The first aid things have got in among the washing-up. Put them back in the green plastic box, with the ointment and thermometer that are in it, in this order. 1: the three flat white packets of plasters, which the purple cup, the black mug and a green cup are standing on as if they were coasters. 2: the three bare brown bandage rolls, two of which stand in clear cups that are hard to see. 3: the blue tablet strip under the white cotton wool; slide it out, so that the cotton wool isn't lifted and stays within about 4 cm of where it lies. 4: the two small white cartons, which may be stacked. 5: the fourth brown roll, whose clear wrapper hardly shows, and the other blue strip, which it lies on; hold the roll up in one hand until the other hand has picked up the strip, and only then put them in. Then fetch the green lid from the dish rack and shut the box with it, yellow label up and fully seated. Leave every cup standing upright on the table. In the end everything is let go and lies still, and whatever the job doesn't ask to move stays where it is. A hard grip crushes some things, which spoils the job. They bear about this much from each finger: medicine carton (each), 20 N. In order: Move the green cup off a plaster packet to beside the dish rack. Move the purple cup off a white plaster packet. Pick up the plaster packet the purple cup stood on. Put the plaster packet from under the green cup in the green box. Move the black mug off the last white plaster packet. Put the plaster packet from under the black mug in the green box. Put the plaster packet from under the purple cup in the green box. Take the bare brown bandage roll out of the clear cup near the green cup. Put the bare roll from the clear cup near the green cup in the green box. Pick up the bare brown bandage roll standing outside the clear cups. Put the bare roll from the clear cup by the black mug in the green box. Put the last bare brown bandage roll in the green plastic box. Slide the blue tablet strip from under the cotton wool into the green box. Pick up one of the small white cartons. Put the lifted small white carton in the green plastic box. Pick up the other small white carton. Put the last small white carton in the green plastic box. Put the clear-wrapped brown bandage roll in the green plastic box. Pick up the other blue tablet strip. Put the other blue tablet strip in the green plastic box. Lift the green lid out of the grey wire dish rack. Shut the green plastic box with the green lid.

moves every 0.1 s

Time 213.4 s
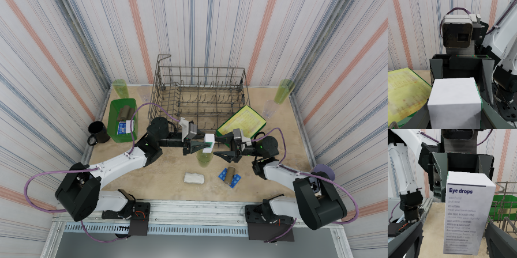C557 R520671339401490503503497600056 L514665342600507500501498400037

R536512502494503490500 L448500495495495505500
R528518500490502490500 L454500491495495506500
R526521503487505492535 L456507490492495508500
R525520503485508493535 L455516491489494510500
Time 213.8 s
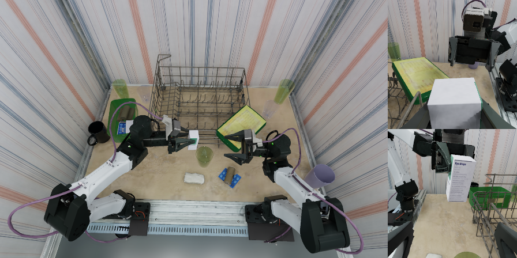C557 R530671339401496510510497599082 L499664345599512511512495401037

R523519503486509495518 L457519491488493510500
R522519503485511496500 L457519490487493510500
R521520504484513498500 L457517488487493510500
R520521504484514499500 L459514488488494509500
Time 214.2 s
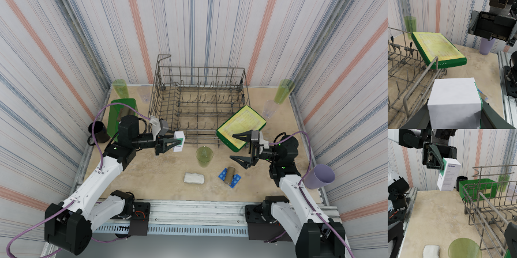C557 R536671338402499521521500598090 L485670347594525523527485405037

R522523505483516499500 L459508488490494508500
R524528507481517499500 L459504486491495507500
R523529508481517500500 L462502485492496507500
R525531507481518500500 L463503484491496507500
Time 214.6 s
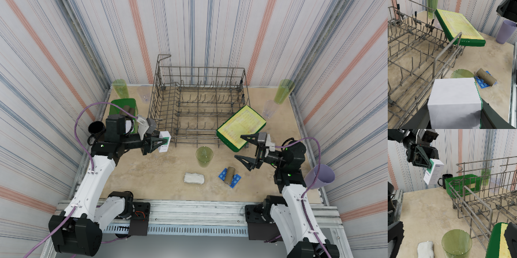C557 R542672339407501537537505593090 L471673350587538532542480411037

R527533505480518501500 L463505483490495506500
R526531505481517501500 L467506485490496505500
R526533503481516501500 L467507485489495505500
R527534502481516500500 L467506488489494506500
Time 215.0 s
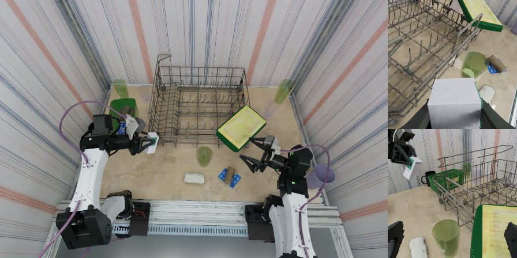C557 R550675339415505553553510584090 L458677351579549537553476419037

R525532501482514500500 L472504489491494505500
R523527499483512498500 L471505492490492506500
R522522496484511496500 L469506494489491507500
R517516496487508496500 L474503495491492506500
